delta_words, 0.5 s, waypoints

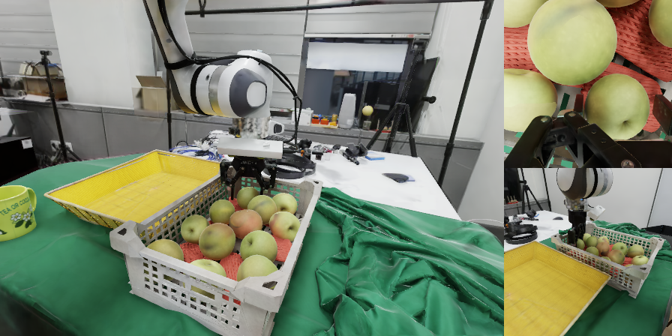R 3 293 578, 0 100 0, -100 0 8, 71. Camera 357, 2 34 94, 100 -5 0

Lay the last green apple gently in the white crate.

R left 2 up 3 near 3 tipaway 0 open 1
